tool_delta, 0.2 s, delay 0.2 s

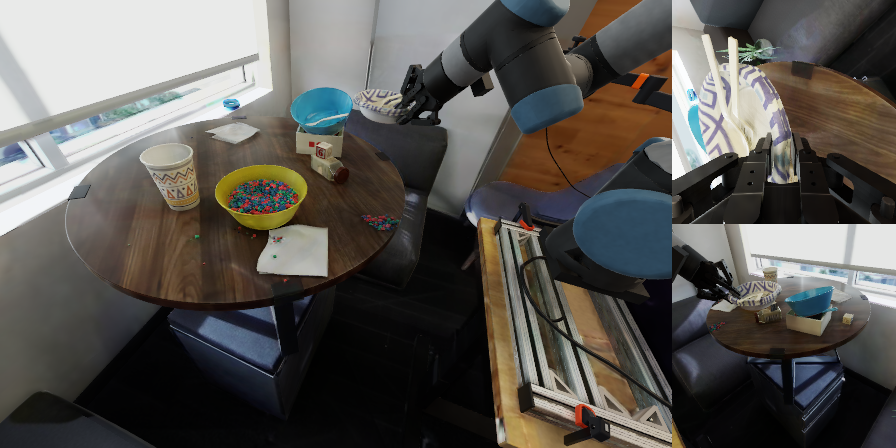R 166 205 617, -33 74 58, 37 67 -64, 16. Camera 377, 5 66 75, 100 -8 0

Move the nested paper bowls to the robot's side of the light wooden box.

R499544562500500500501
